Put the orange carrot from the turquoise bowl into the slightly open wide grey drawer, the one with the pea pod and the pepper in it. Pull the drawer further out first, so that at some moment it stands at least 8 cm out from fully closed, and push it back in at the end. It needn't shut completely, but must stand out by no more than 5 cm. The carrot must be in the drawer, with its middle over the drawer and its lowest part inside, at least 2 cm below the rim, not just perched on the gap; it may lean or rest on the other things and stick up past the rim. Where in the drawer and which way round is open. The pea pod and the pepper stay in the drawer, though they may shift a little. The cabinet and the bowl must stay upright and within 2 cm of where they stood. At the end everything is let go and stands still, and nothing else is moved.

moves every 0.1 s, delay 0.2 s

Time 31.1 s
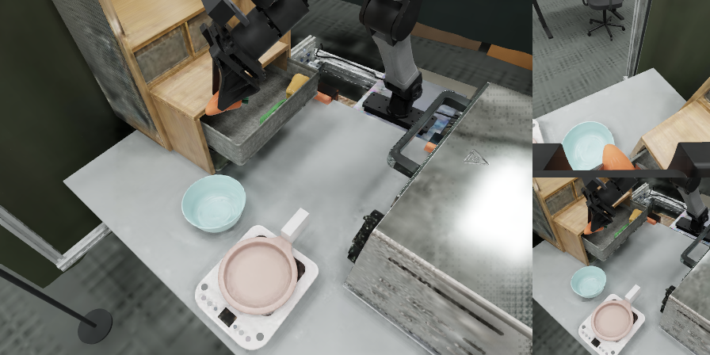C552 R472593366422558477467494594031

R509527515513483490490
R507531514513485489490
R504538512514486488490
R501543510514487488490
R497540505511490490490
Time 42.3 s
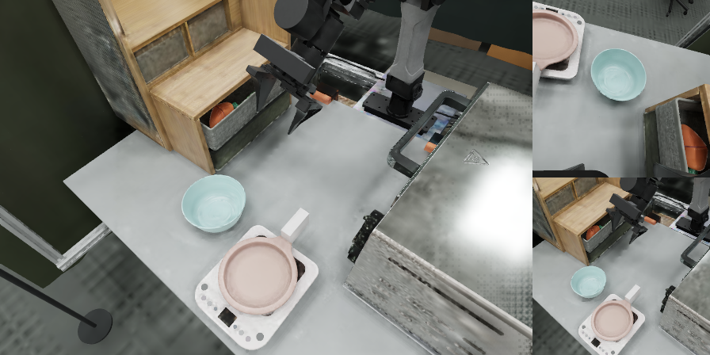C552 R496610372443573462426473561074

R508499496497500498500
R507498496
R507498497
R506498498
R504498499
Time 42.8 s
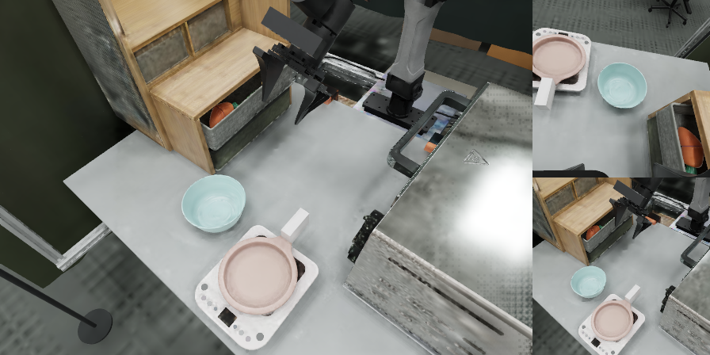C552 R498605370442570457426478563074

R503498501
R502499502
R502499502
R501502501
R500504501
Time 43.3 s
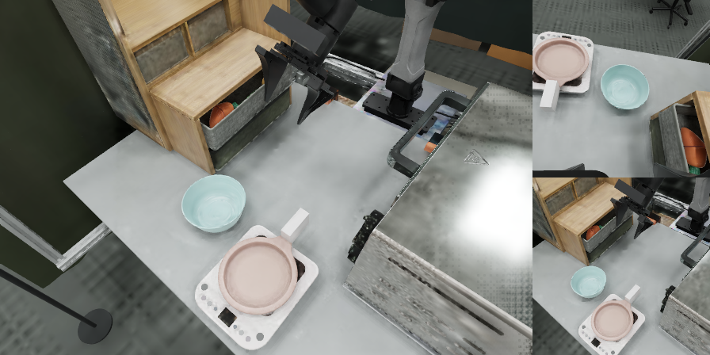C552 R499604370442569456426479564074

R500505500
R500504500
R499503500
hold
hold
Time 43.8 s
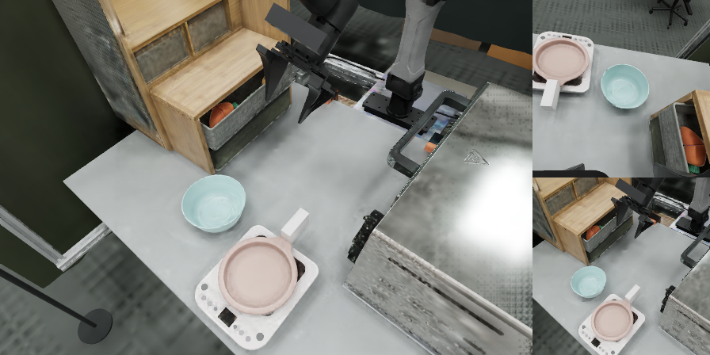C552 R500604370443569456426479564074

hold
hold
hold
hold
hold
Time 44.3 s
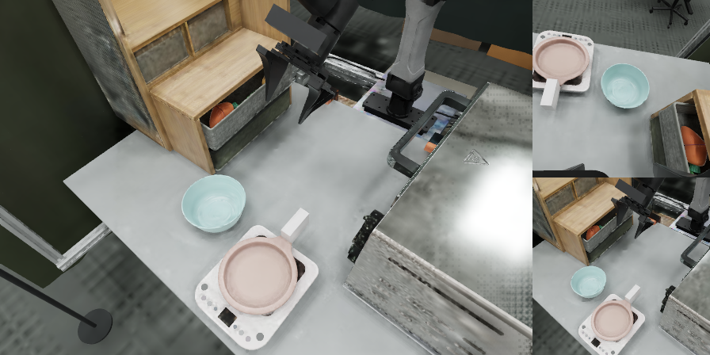C552 R500605370443569456426479564074

hold
hold
hold
hold
hold
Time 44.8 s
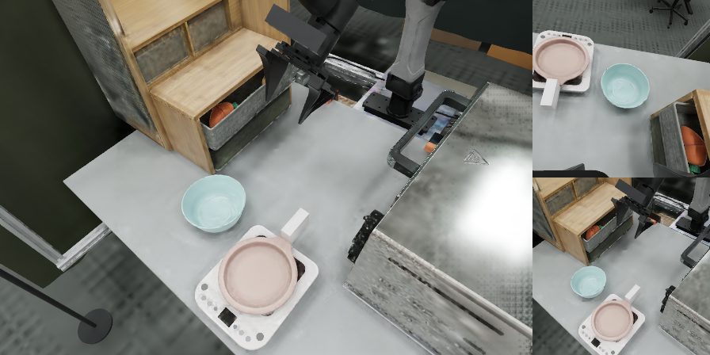C552 R500605370443569456426479564074

hold
hold
hold
hold
hold
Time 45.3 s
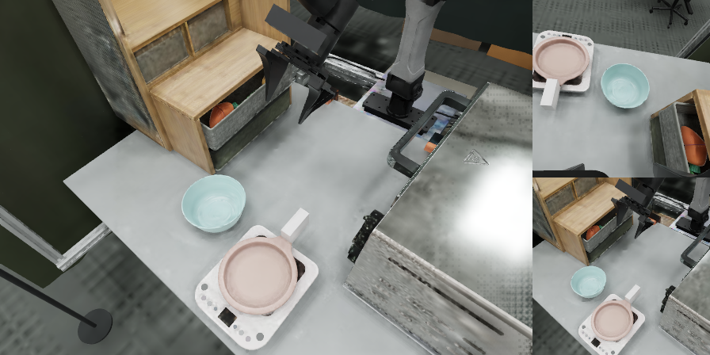C552 R500605370443569456426479564074

done
